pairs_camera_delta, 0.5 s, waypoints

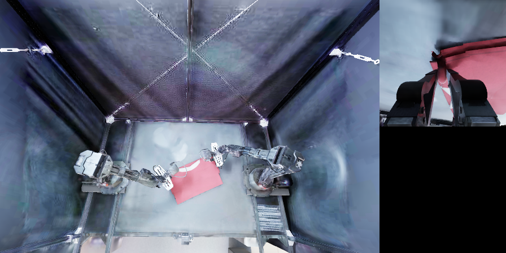R 130 215 1130, -45 39 80, 20 92 -34, 11. L -133 312 1072, 24 9 97, -60 -77 22, 11. Camera 1140, 3 -44 -90

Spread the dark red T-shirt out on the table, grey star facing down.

R: position x=+5 y=+19 z=-143 rotation rx=+2.4 ry=-0.5 rz=+3.4 grip=-11 | L: position x=-6 y=-3 z=-134 rotation rx=+2.0 ry=+3.5 rz=+6.0 grip=-11
